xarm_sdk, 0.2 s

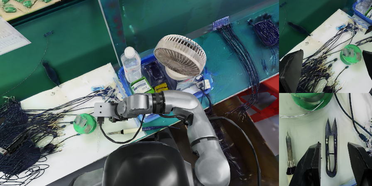R 201 122 52, 3 50 -87, 100 -6 0, 35. L 159 354 255, 70 -37 -61, -45 -90 3, 80. Camera 109 14 720, 24 -2 -97, -8 -100 0
right.set_servo_cartesian([200.5, 122.3, 52.3, 179.8, -29.8, 86.6])
right.set_gripper_position(368)
left.set_servo_cartesian([159.1, 353.9, 255.4, 177.6, -52.1, -24.5])
left.set_gripper_position(850)

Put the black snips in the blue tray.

right.set_servo_cartesian([200.7, 127.2, 35.9, 179.6, -29.6, 86.6])
right.set_gripper_position(381)
left.set_servo_cartesian([159.2, 353.8, 255.5, 177.6, -52.1, -24.6])
